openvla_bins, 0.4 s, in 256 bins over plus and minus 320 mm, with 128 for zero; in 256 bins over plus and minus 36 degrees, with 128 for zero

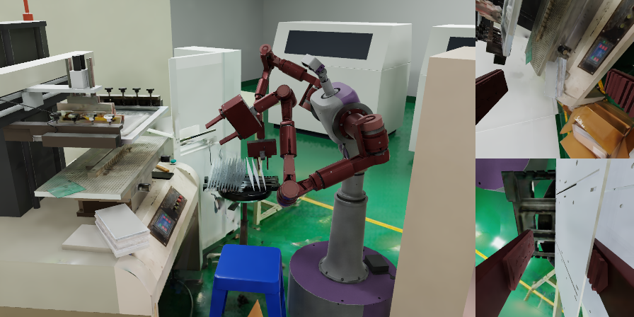R 145 50 2381, 9 93 34, -100 8 3, 41. L -82 -94 1579, -84 50 19, 49 58 65, 91. Camera 822, 0 -94 -34

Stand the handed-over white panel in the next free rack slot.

125 110 122 128 128 128 117 128 128 128 128 128 128 255
